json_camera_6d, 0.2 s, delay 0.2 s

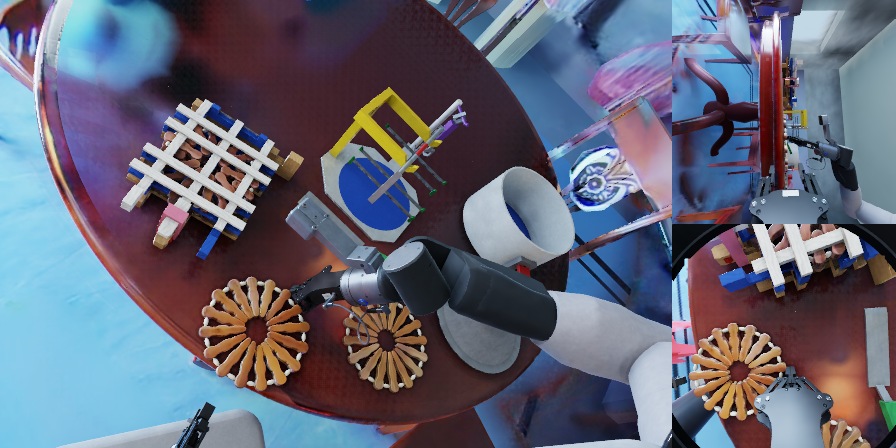R -66 112 788, -65 19 74, 57 -52 63, 0. L -183 263 643, 36 -70 61, 46 -44 -77, 45. Camera 697, 46 -44 -77
{"right": {"position": [-0.066, 0.112, 0.788], "rotation": [-0.509, -0.830, -0.229, 0.570, -0.524, 0.633], "gripper": 0.000}, "left": {"position": [-0.183, 0.263, 0.643], "rotation": [-0.812, -0.562, -0.161, 0.458, -0.440, -0.772], "gripper": 0.045}}

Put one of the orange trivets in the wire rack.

{"right": {"position": [-0.086, 0.130, 0.765], "rotation": [-0.509, -0.828, -0.235, 0.565, -0.527, 0.634], "gripper": 0.000}, "left": {"position": [-0.183, 0.263, 0.643], "rotation": [-0.811, -0.562, -0.161, 0.459, -0.441, -0.771], "gripper": 0.046}}
